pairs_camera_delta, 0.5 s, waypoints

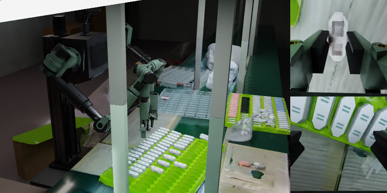R -1 197 1683, 1 94 35, -17 34 -92, 73. L 25 165 1899, -1 94 35, -99 -7 15, 20. Camera 846, 0 -94 -34

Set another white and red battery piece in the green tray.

R: position x=+2 y=-1 z=+1 rotation rx=+0.1 ry=-0.3 rz=-0.1 grip=+2 | L: position x=-1 y=+3 z=+1 rotation rx=+0.0 ry=+0.1 rz=-0.1 grip=+16
